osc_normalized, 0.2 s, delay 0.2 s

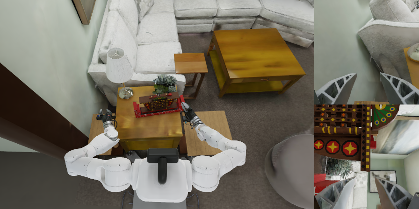R 570 -195 227, 87 49 1, -1 0 100, 37. L 534 456 187, 88 40 -25, 27 -87 -41, 36. Camera -98 8 1389, 50 1 -87, 0 -100 -1

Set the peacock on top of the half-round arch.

[0.000, 0.000, 0.000, 0.000, 0.000, 0.000, 0.32, -0.005, 0.113, -0.103, -0.112, 0.016, 0.085, 0.32]
